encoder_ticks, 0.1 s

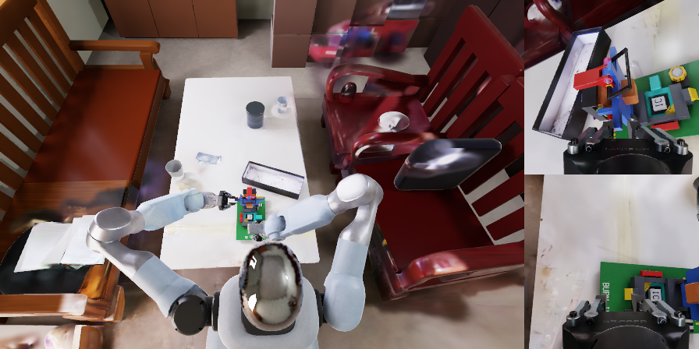R joints 53 73 -106 120 89 -27 18, 377 47 127, 29 34 -90, 95 -1 30, 35. L joints 129 39 -70 -100 -42 -2 16, 531 121 155, 36 -57 -74, -88 6 -47, 21. Camera -90 32 1383, 53 -3 -85, -3 -100 2
2656,2876,840,3412,3059,1742,2251,35,3521,2495,1254,911,1567,2028,2228,21

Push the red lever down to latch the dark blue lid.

2656,2876,840,3412,3059,1742,2251,36,3547,2439,1290,836,1689,2008,2101,20
